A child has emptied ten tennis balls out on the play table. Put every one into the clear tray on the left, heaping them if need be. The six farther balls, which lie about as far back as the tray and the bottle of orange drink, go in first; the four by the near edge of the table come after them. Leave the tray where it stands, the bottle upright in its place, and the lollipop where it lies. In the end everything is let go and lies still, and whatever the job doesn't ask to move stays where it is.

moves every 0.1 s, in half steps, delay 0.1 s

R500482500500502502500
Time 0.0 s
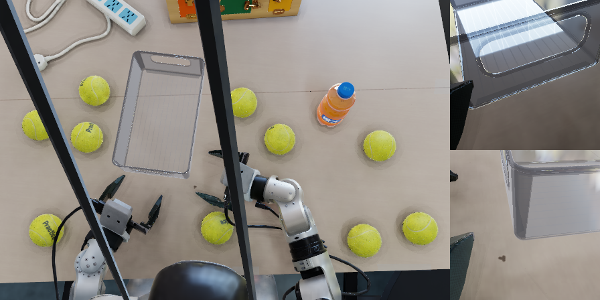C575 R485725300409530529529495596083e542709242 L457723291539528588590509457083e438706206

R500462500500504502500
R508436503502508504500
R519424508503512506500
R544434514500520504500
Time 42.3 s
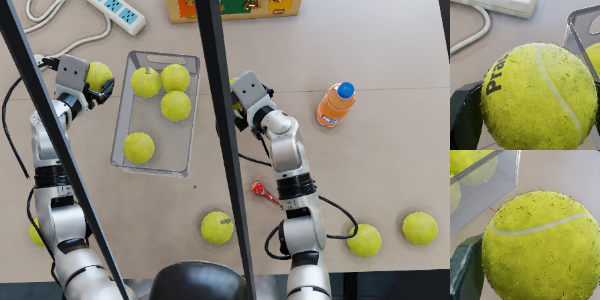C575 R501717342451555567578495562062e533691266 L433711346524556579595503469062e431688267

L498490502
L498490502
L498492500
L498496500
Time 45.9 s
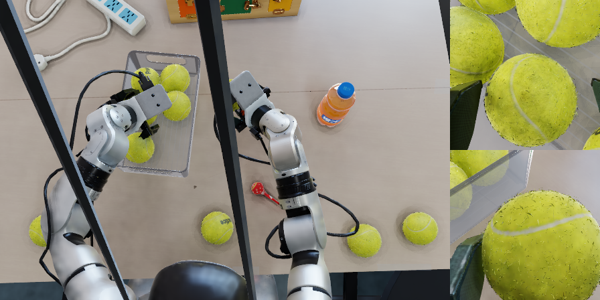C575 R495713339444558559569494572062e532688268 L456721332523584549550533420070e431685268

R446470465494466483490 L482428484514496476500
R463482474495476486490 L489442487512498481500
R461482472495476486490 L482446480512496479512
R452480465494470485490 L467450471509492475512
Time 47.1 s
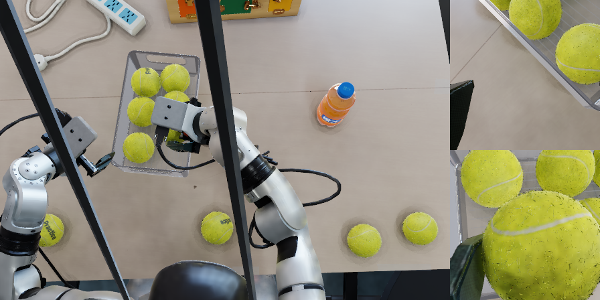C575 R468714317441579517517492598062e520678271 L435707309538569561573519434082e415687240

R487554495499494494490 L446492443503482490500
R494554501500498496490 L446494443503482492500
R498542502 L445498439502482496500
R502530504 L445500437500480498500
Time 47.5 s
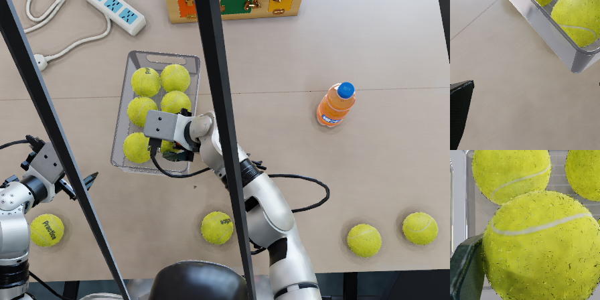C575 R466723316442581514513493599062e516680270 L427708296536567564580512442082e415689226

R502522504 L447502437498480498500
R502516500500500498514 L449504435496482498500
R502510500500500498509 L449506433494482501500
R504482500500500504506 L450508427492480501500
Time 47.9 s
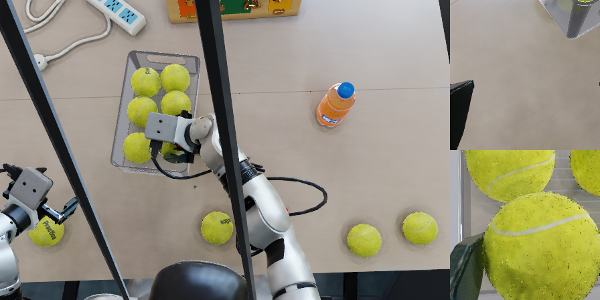C575 R466724316442580514513492599071e517680270 L420709285532568566586509449082e418690216

R508464499503502506500 L452510429492480501500
R506454497501502510500 L457510434492482501500
R499462494501500508500 L465508451494488503500
R504470496499502508500 L470512459494488503500
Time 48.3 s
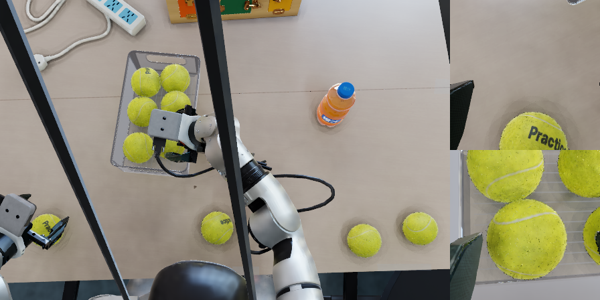C575 R468718317440578516514490599071e520681271 L415710276528570566589507455082e421690209

R508478497499504508500 L472518463494488501500
R510482499499504508500 L474522463492488501500
R508484499501502508500 L477520468492490501500
R506486499501502506500 L477518472492490501500
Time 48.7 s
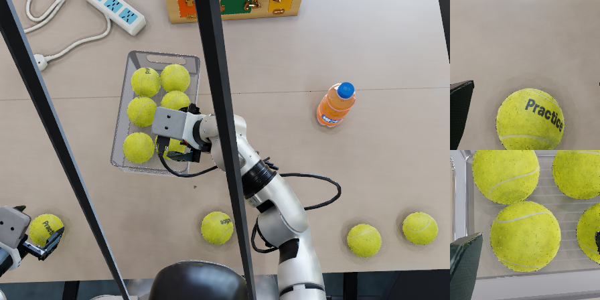C575 R469715316437576517515490598071e523682271 L413712272526571566590506458082e423690205

R504488500 L479516472492490501500
R504488500498502504500 L479516472492490501500
R506490499499504506500 L479516472492492501500
R506490501499504506500 L479516474492492501500
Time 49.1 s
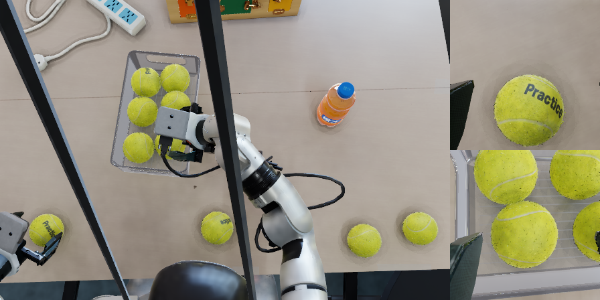C575 R470713316436575518516490598071e525682271 L412714270525571565591505459082e424690204

R504492502 L483514476494492501500
R502494502 L486512479494492501500
R500496502 L486510483494494501500e503486488
L486508485494494503500
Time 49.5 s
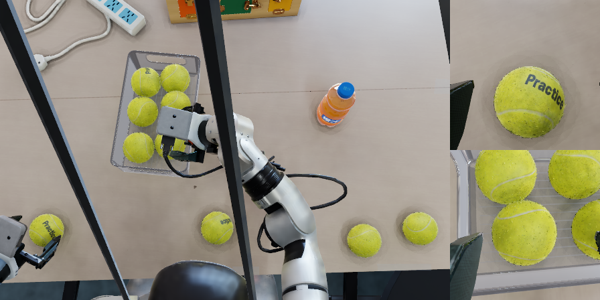C575 R471713316435574518516490598071e526683271 L411715269524572565592505460082e424690203

L488508485494494501500
L491506487496494500500
L491504489496496500500
L493502493
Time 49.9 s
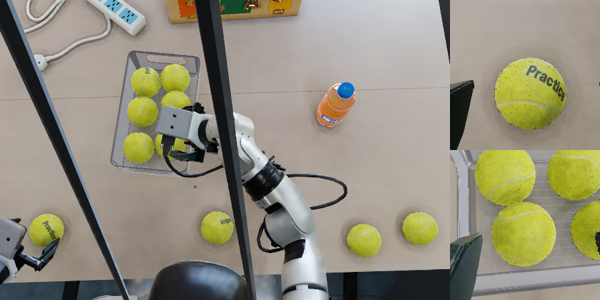C575 R471712316435574519517490598071e526683271 L410716267523573564592505461082e424689202

L496500496
hold
hold
hold
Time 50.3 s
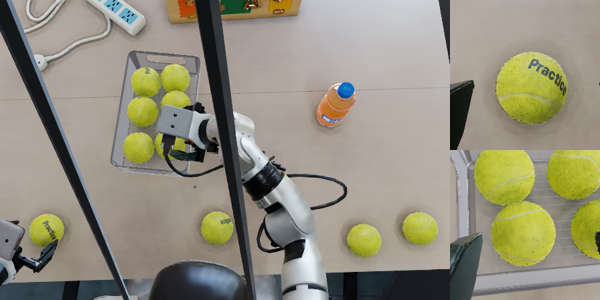C575 R471713316435573519518491598071e528685270 L410716267522574564592504462082e424688202

R530504499503504506500
R558510498505510514500
R552502497507508513500
R548494493509508513512
R557496490510510515512
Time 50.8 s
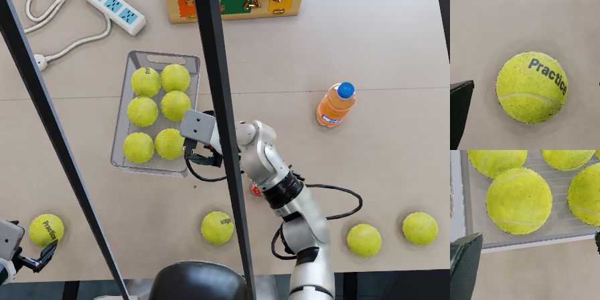C575 R480715315432569523524491597076e536690266 L410716267522574564592505462082e424688202

R573500488510514517506
R569494485512514515500
R568490481514514515500
R568490479513516513500
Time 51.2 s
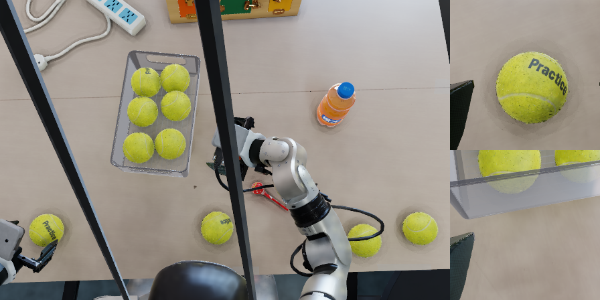C575 R495717312429563533535491593082e546696257 L410716267522574564592505462082e424688202

R570488477511516513500
R570486475511516511500
R572488472511518511500
R569488471511518509500
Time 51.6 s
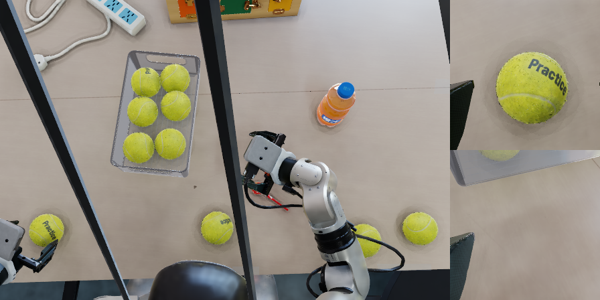C575 R508718307430557543546490588082e553701246 L410716267522574564592505462082e424688202

R571486468509518507500
R571486468509518505500
R571488464507520505500
R570488460504520504500
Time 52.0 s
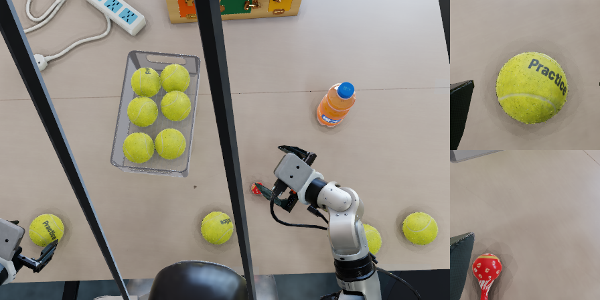C575 R523717301435553555559490580082e558702231 L410716267523574564592505462082e424688202

R570488460504520504500
R568488459502518502500
R568492457502518500500
R568492455500520500500
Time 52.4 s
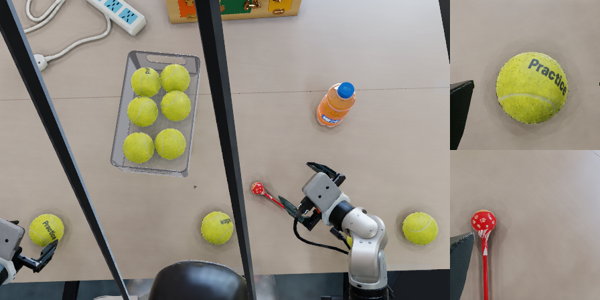C575 R534717294441552562568492573082e559701221 L410716267522574564592505462082e424688202

R567490453500520498500
R567490451498520498500
R567490451498520498500
R567492449496520498500
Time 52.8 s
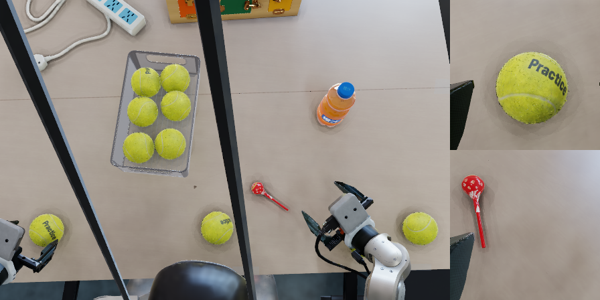C575 R546716286450553568578493563082e559699211 L410716267522574564592505462082e424688202

R565492447496520496500
R563492445494520497500
R559496446494518497500
R553498450494516499500
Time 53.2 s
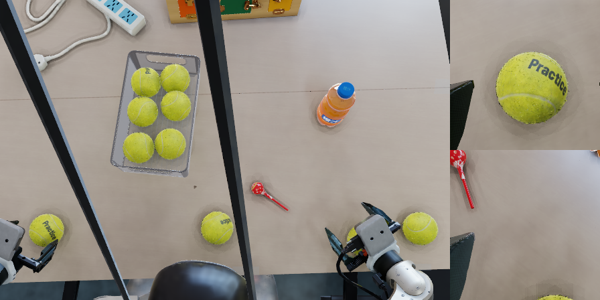C575 R557715277459556572585494553082e558697203 L410716267522574564592505462082e424688202

R546502457492514499500
R538502464492512499500
R531502469494510499500
R522504478496506498500
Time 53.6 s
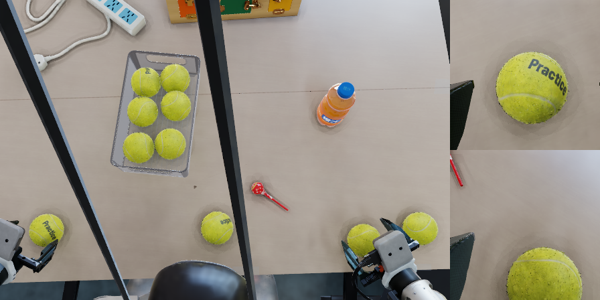C575 R565715271465558574589495546082e557695199 L410716267523574564592505462082e424688202

R516508480496506498500
R514514482494504499500
R514516480492506499500
R516516482492504499500
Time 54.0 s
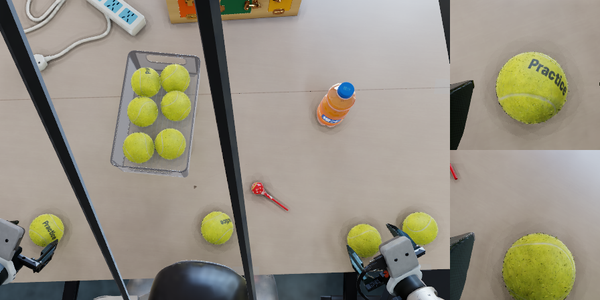C575 R566716270466558574590495544082e556695198 L410716267523574564592505462082e424688202

R514516480494504499500
R516518480494506499500
R512516483494504497500
R509510487494502497500
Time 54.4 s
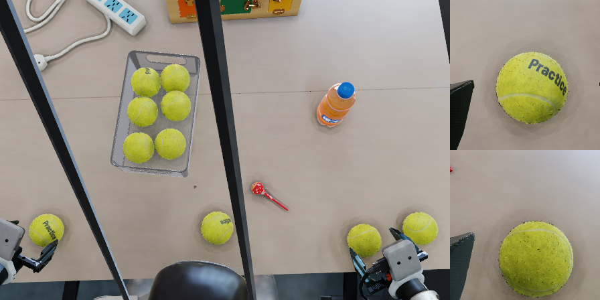C575 R568718268468559574591496542082e555695197 L410716267523574564592505462082e424688202

R507508487494502499500
R505508487494502499500
R505508487494500499500
R505508489494500499500
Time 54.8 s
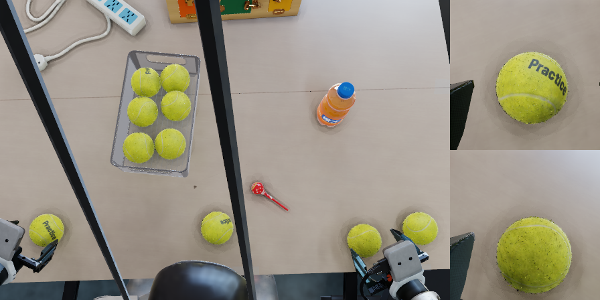C575 R568718268468559574591496542082e555695197 L410716267522574564592505462082e424688202

R503504494
R502502496
hold
hold
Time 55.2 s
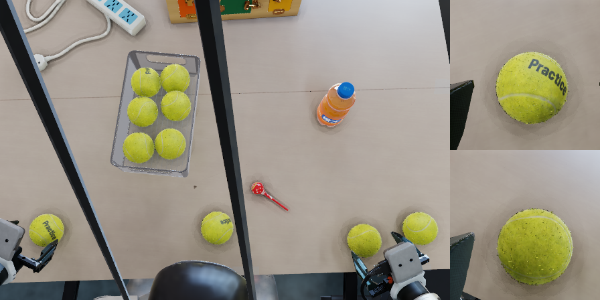C575 R569719267469561573591497542082e555694197 L410716267522574564592505462082e424689202

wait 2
R497526508 L499530508
R496552517 L500558516
R496550517 L499556514
R495544513 L501552508
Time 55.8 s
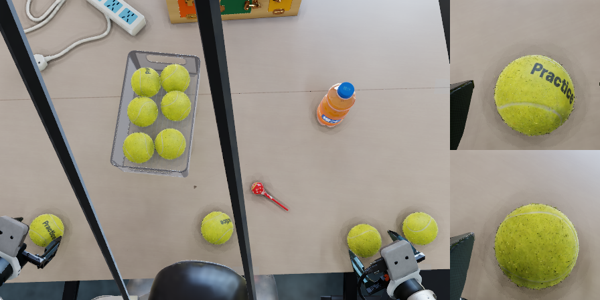C575 R568725269468561572591497542082e555696198 L410722269523573564592504462082e425691204

R493542513 L501548508
R493538511 L503544508
R495528509 L502534504
R497514506502500500462 L502520502498500500462
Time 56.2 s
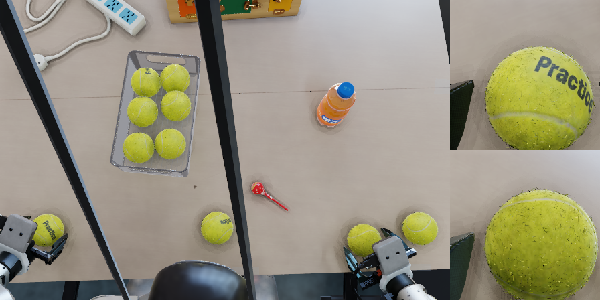C575 R568731270468562572590497542082e554698200 L410729270523573564592504462082e425694205

R496506504502500500462 L502510502500500500462
R496502504502502500477 L502504502500500500476
R496500504500502502483 L502504502500500500483
R496500504500500502483 L502504500500500500483
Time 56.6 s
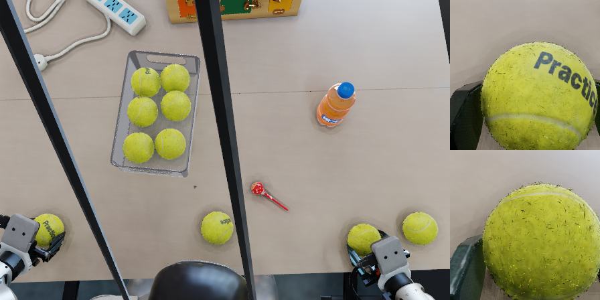C575 R568732270469562572591496542062e554699200 L410729271523573564592505462062e426694205

R494500503500500502483 L502504500500500500483
R496472502504498502490 L502474502504500498490
R496440502506496501490 L502444502506500497490
R491422511510494501490 L505426512510502499490
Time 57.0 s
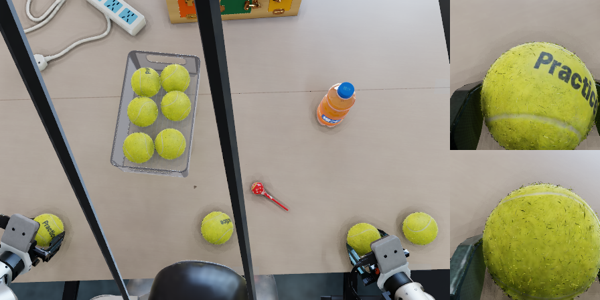C575 R568728270468561573591497542062e554698200 L410727270522573564593504463062e425694205

R484424518510494503490 L510422523514504499490
R487452513508496503490 L508450517510502499490
R495476507 L505474510506502499490
R498490504 L502490504
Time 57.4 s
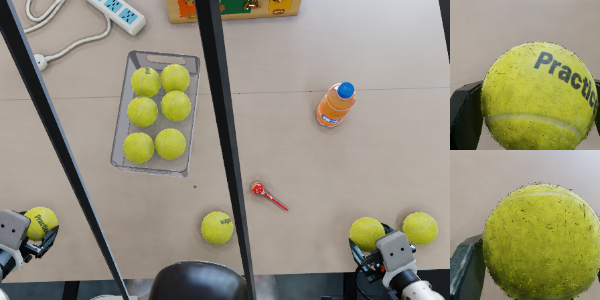C575 R566720272466558574590496544062e556696200 L411718273523570568593506463062e424692205

R498492502 L502494504
R498492502 L502494504
R500492502 L502494504
R500494502 L502494502
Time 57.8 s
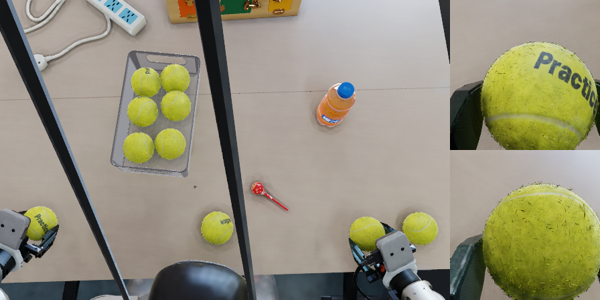C575 R566719272466557574590496544062e556696200 L411718273523570568592506462062e424692205

L500496502
hold
hold
hold
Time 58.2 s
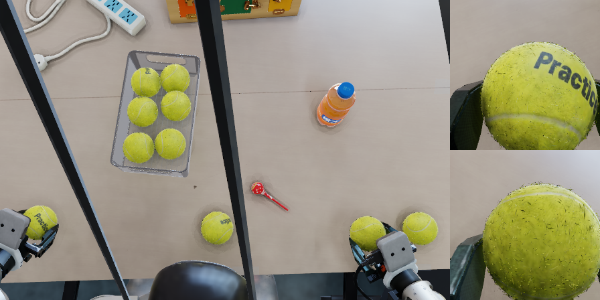C575 R566719273466557575589495544062e556696200 L411717273523569568592507462062e423692206

hold
L517492524506504497490
L531484549510508495490
L531488543508508495490
L534488541506508495490
L539486548508508495490
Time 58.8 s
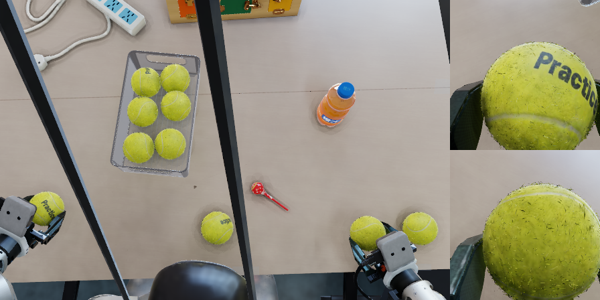C575 R566719273466557575589495544062e556696200 L415714281528565571590507458062e422693211

L546480559510512495490
L548482559509512493490
L550482559509512493490
L550482557507512493490
